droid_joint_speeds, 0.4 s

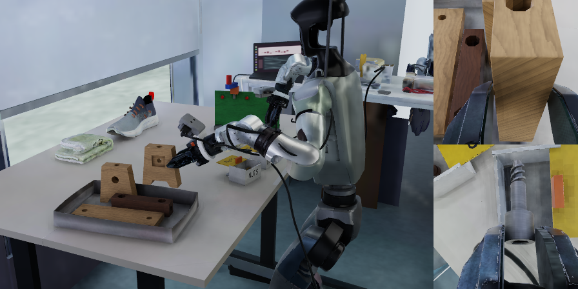R joints -32 -80 11 -29 54 74 45, 226 -175 92, 14 41 -90, 80 -58 -13, 18. L joints 13 55 34 -33 -78 48 29, 278 314 117, 86 18 -48, 21 -98 1, 28. Camera -339 1240 549, 45 -83 -33, -88 -47 0

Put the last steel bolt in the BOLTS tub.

[-0.03, -0.07, 0.08, 0.04, 0.11, -0.08, -0.08, 1.00, 0.01, 0.00, 0.01, 0.02, 0.02, -0.01, -0.04, 1.00]
